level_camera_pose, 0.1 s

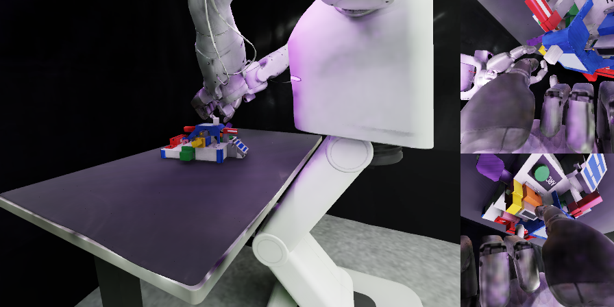R -41 115 973, -20 97 -13, 94 15 -32, 33, tips -40 -74 200, -37 -113 198, -18 -75 99, 1 -78 90, 19 -87 80. L -57 80 876, 20 70 68, -96 2 26, 34, tips -46 74 198, -43 117 198, -17 75 101, 3 76 93, 21 82 84. Camera 243, 0 26 97, 100 0 0
R490529493480597487594515468033t500500500i500500500m500500500r500500500l500500500 L486520469520570568404502526034t500500500i500500500m500500500r500500500l500500500

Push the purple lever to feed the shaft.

R495525500464592486588528462035t500499500 L486520469520570568403502526037i500499500
